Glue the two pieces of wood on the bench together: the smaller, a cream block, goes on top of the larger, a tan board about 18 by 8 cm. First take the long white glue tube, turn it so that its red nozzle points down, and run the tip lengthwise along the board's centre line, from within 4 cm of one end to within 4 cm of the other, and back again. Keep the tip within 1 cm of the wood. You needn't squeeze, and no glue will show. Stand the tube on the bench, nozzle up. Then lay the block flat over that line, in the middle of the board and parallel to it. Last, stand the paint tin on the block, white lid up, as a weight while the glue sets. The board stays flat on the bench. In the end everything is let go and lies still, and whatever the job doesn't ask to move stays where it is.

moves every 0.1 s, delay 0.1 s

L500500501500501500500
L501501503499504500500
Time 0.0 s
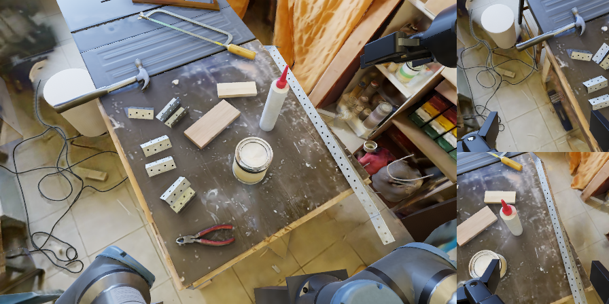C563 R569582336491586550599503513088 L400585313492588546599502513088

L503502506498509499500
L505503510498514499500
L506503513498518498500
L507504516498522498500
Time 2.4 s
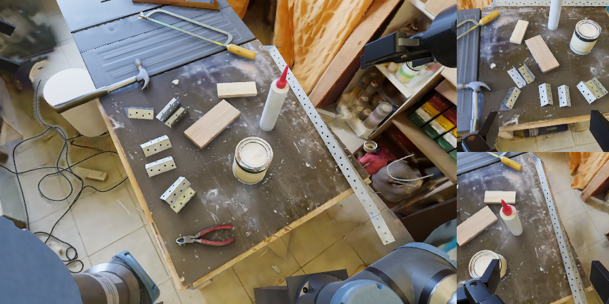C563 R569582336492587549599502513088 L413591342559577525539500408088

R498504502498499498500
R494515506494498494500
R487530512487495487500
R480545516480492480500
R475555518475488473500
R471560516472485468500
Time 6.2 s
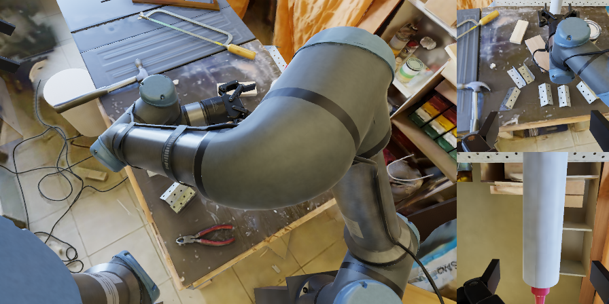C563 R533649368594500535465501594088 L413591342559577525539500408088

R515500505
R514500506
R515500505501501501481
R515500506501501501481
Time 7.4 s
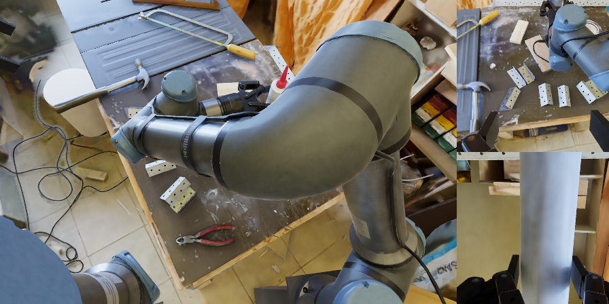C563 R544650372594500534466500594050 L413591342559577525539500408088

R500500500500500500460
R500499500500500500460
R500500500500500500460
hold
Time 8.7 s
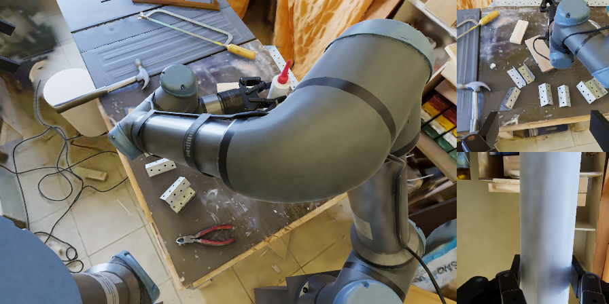C563 R544645372594500534466500594048 L413591342559577525539500408088

R500482500
R500483500
R500488500514500506490
R501495500528500511490
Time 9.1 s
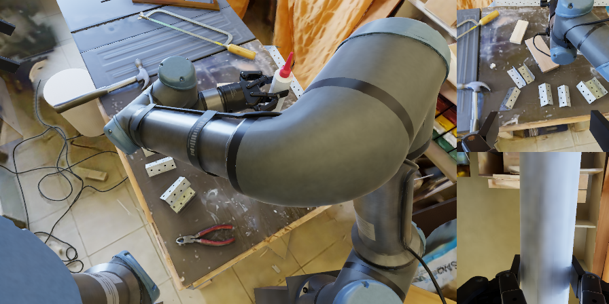C563 R544639372594500534466499594048 L413591342559577525539500408088

R501499500545500517490
R501499500551500519490
R500499500556500521490
R500499501556500521490
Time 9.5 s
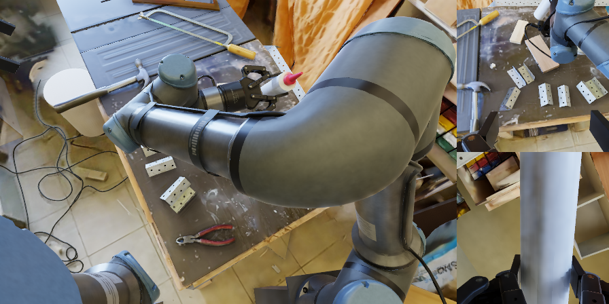C563 R544638371594500534471445579048 L413591342559577525539500408088

R500499501556500521490
R500499501556500521490
R500500500556500521490
R500500500556500521490
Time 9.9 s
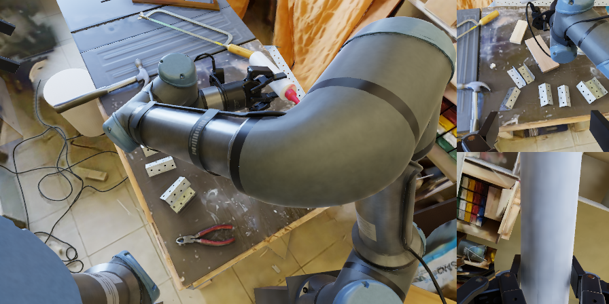C563 R544638372594500534492403522048 L413591342559577525539500408088

R500500500555500520490
R500499500555500520490
R500499500555500521490
R500500500556500521490
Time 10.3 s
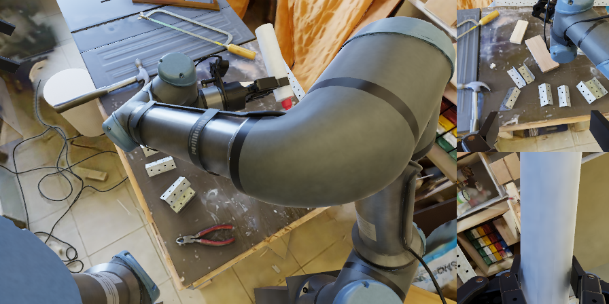C563 R544638372594500534517413454048 L413591342559577525539500408088

R500500500556500521490
R500499500556500521490
R500500500549500518490
R500500500543500516490
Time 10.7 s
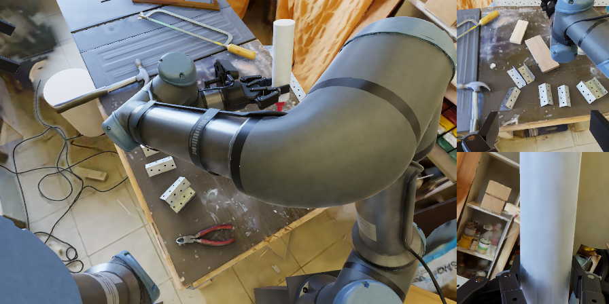C563 R544638372594500534533469411048 L413591342559577525539500408088

R500500500525500509490
R500500500511500504490
hold
hold
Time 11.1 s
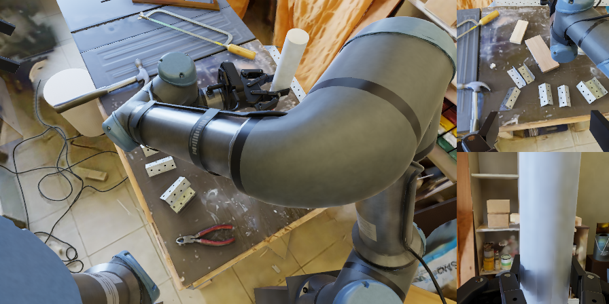C563 R544638372594500534534500406048 L413591342559577525539500408088

R467507498499497502490
R394524487498490506490
R400523488498491506490
R369533471496488507490
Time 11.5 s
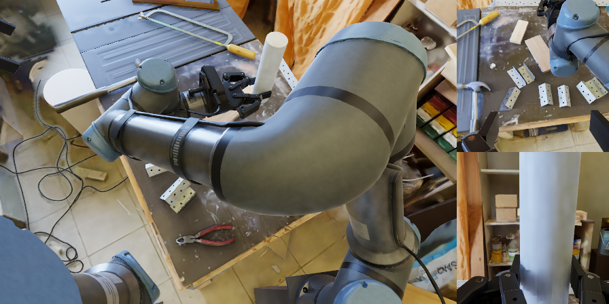C563 R524642370592504540540500408048 L413591342559577525539500408088

R397528467496490506490
R409524471497490506490
R477507490499497502490
hold
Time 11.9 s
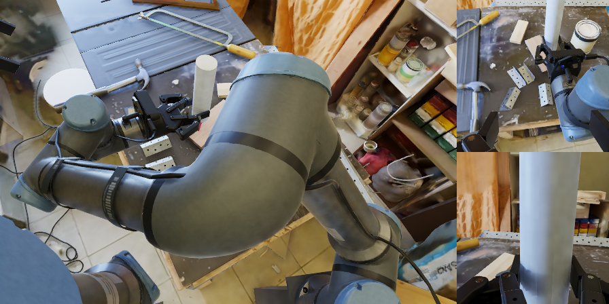C563 R491651361586512550550500414048 L413591342559577525539500408088

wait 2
R500503501
R500508501
R500512501
R501514500
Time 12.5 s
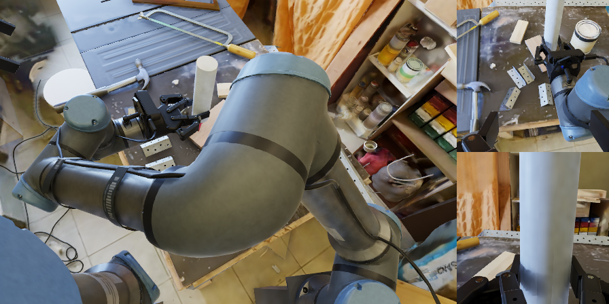C563 R491652361586513550550500414047 L413591342559577525539500408088

R504509505
R508505509
R512501513
R511501511
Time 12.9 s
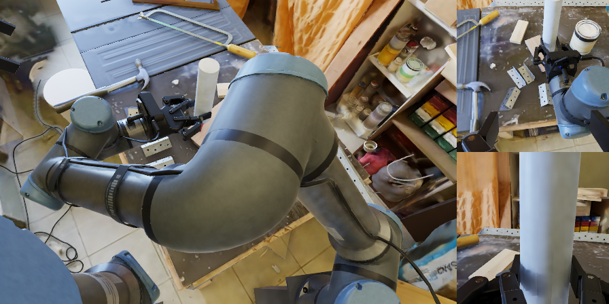C563 R493655363586512550550500414047 L413591342559577525539500408088

R511500511
R510500511
R512500513
R511500512
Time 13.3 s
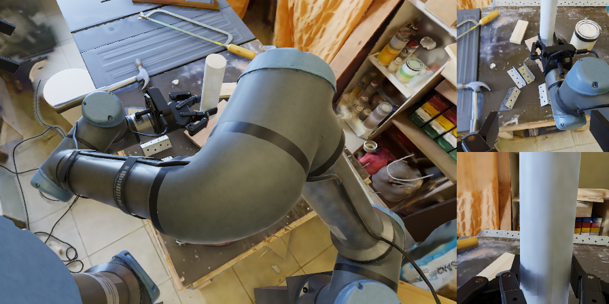C563 R497655367586512550550500414047 L413591342559577525539500408088

R511500512
R511499511
R511499512
R511499511
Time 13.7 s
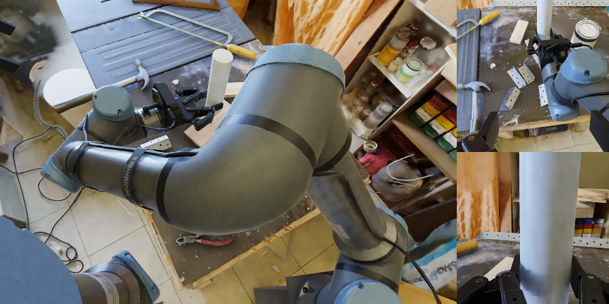C563 R501655371586512550550500414047 L413591342559577525539500408088

R510500512
R511500512
R511500513
R511500511
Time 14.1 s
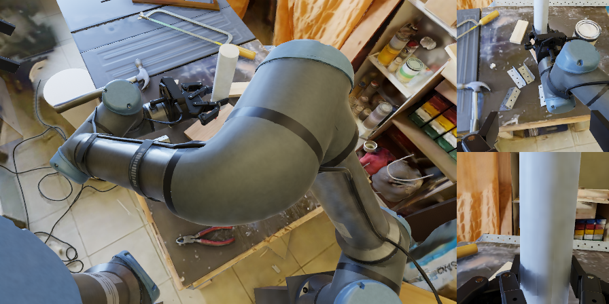C563 R504655375586512550550500414047 L413591342559577525539500408088

R511500511
R511500511
R511499513
R510499512
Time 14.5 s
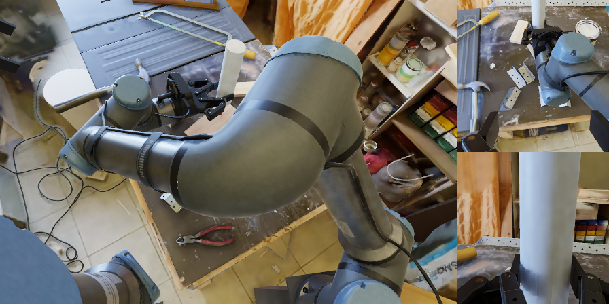C563 R508655379586512550550500414047 L413591342559577525539500408088

R511499511
R510500511
R508500508
R505500506
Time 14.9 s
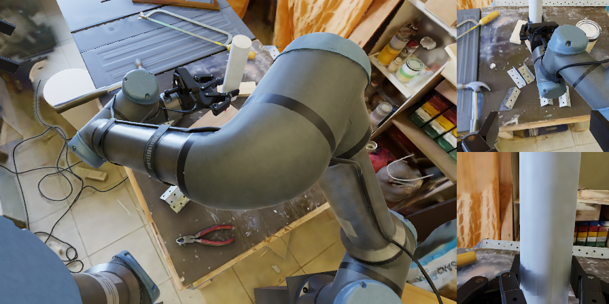C563 R512655383586512550550500414047 L413591342559577525539500408088

R498500498
R493500492
R489500487
R489500488
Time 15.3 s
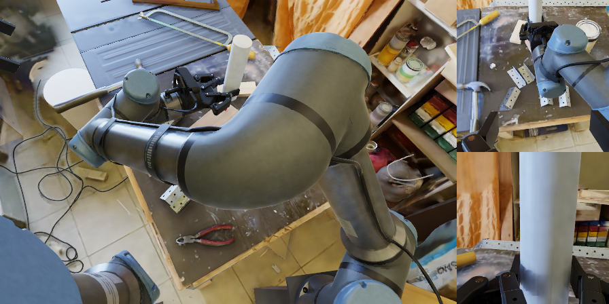C563 R511655383586512550550500413047 L413591342559577525539500408088

R489500489
R488500488
R488500487
R489501488
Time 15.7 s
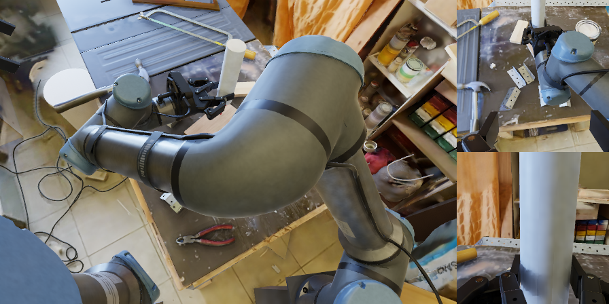C563 R508655378586512550550500413047 L413591342559577525539500408088

R489501488
R489501488
R488501487
R489501488
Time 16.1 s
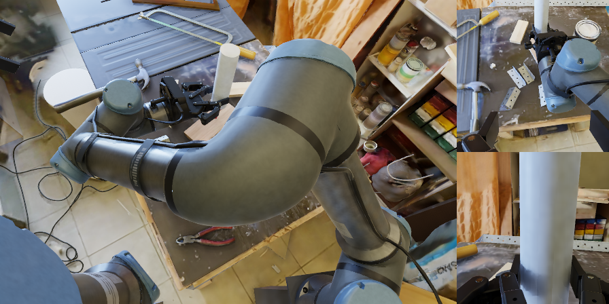C563 R504655374586512550550500413047 L413591342559577525539500408088

R489502488
R489502488
R488502487
R489501488
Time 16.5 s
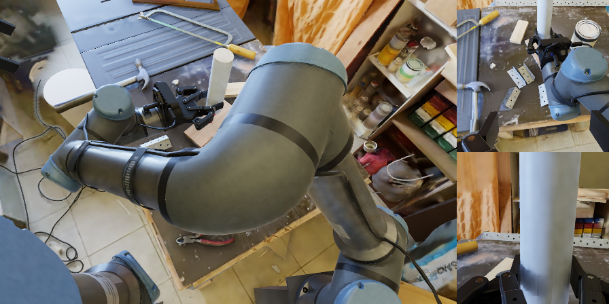C563 R500655370586513550550500413047 L413591342559577525539500408088

R489501488
R489501488
R488501487
R489501488
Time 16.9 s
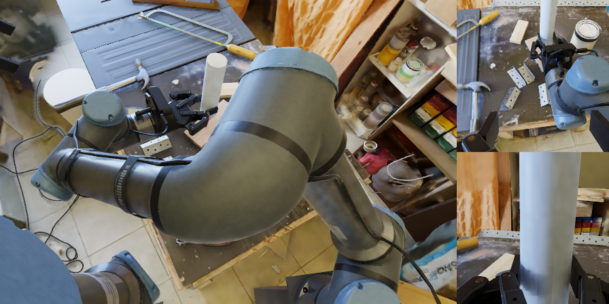C563 R496655366586513550550500413047 L413591342559577525539500408088

R489501488
R489502488
R492502490
R494501494
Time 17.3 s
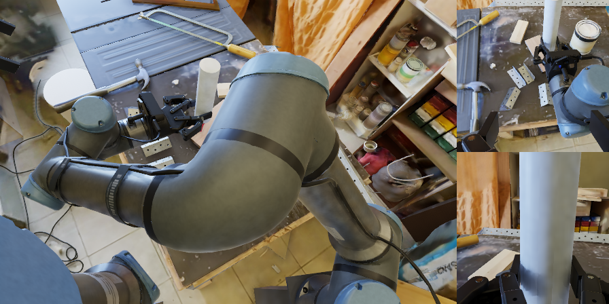C563 R492655362586513550550500414048 L413591342559577525539500408088

R498495497
R499489499
R500484499
R499487500
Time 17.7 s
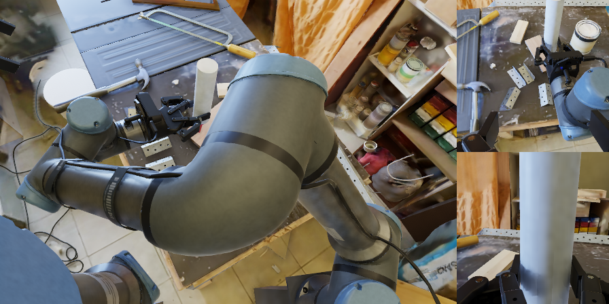C563 R492653361586512550550500414048 L413591342559577525539500408088

R499488500
R499489500
R500486499
R500486499
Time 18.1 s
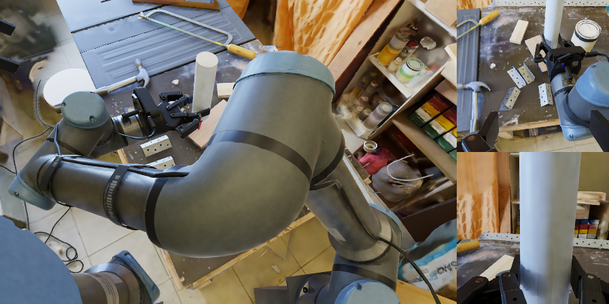C563 R491648361586512550550500414048 L413591342559577525539500408088

R500485499
R499485500
R499485500
R499486500
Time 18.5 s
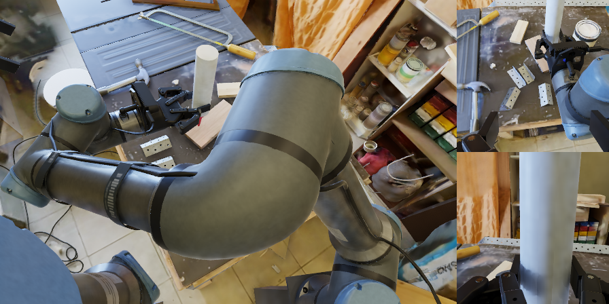C563 R492643361586512550550500414048 L413591342559577525539500408088

R500491499487498493490
R500496499474496486490
R500499499459494476490
R499500500454493473490
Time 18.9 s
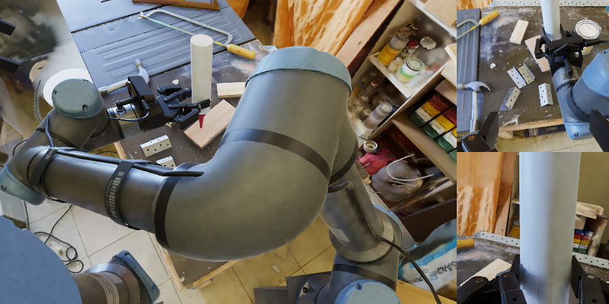C563 R491641361586513550551477417048 L413591342559577525539500408088

R500500500449493470490
R499501500449493470490
R500501500449493470490
R500501500449492470490
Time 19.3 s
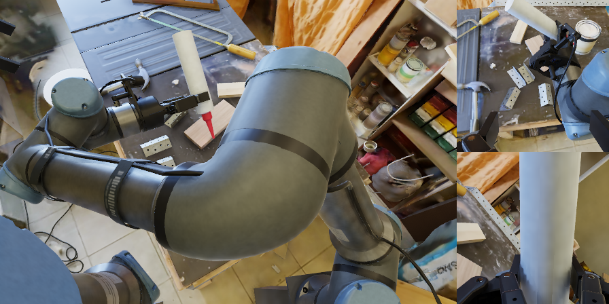C563 R491640361586513549538419455048 L413591342559577525539500408088

R500501500449492470490
R500501500449492470490
R500501500449492470490
R500501500449492470490
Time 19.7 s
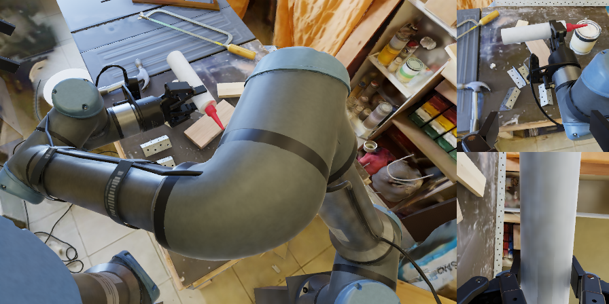C563 R491640361586513550504402518048 L413591342559577525539500408088

R500501499450492470490
R500500499450492470490
R500500499449493470490
R500500500449493470490
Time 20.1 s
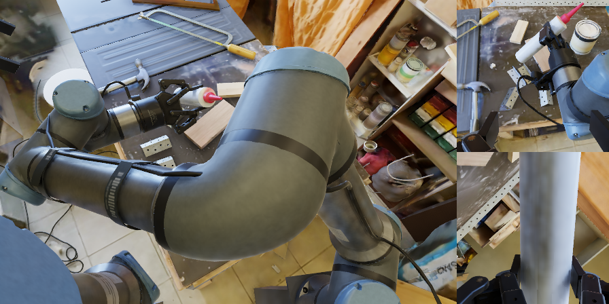C563 R491641361586512550468437571048 L413591342559577525539500408088

R499500500455494474490
R500501500460494477490
R500501499477496487490
R500501499490498494490
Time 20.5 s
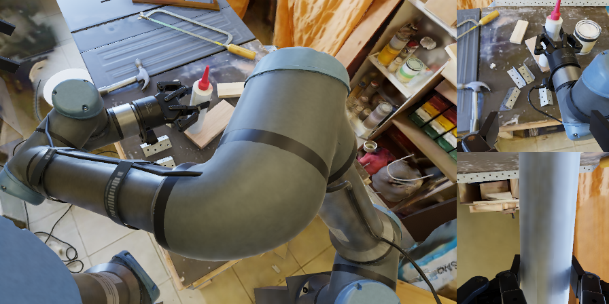C563 R491640361586513550451495587048 L413591342559577525539500408088

hold
hold
hold
R513502507500503499490
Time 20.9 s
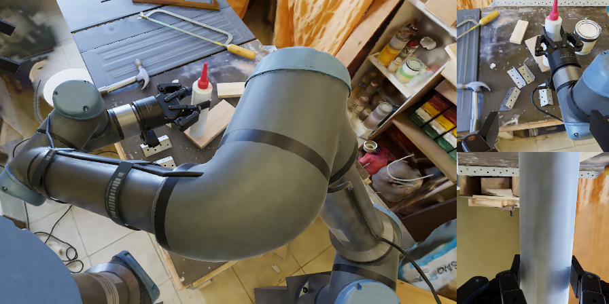C563 R491640361586513550450500587048 L413591342559577525539500408088

R550505524501511497490
R600509541502521494490
R639512545503528492490
R599509528502519494490
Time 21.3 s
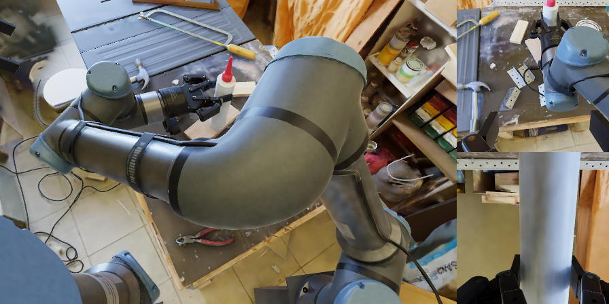C563 R513642370593508536464500593047 L413591342559577525539500408088

R599508518501518494490
R592507510501517495490
R598508508501518494490
R545504502500509497490
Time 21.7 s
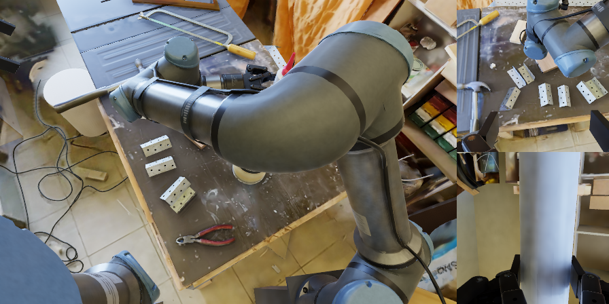C563 R551645377599501512488500599047 L413591342559577525539500408088

R512502499
hold
hold
hold
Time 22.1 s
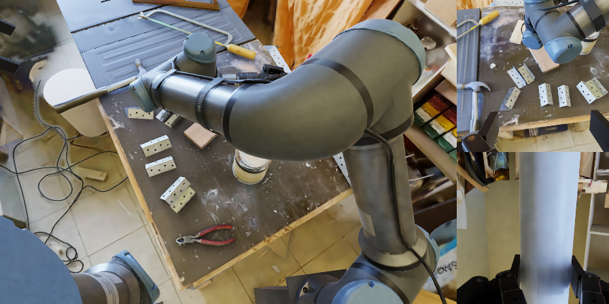C563 R558645377600499507493500600047 L413591342559577525539500408088

hold
R501505500
R501508500
R501509500
R500507500
R500506500
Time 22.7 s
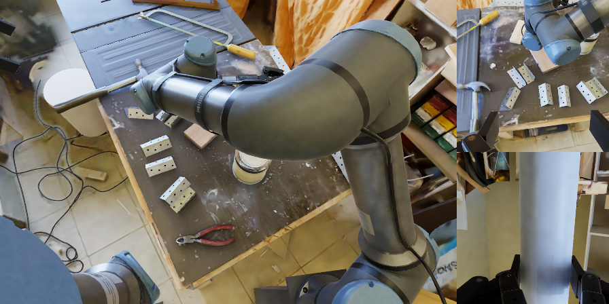C563 R558648377600499507493500600047 L413591342559577525539500408088

R500505500
R500503500500500500540
R500502500500500500540
R500501500500500500540
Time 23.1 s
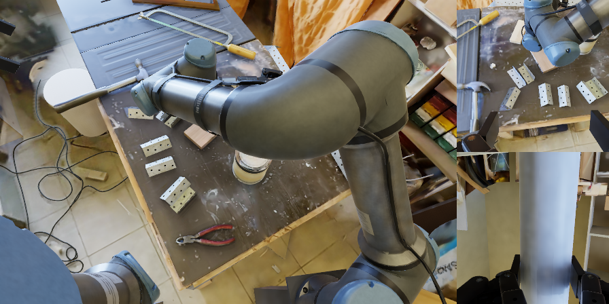C563 R558649377600499507493500600051 L413591342559577525539500408088

R500501500500500500534
R500501500500500500520
R500501500500500500507
R497498500
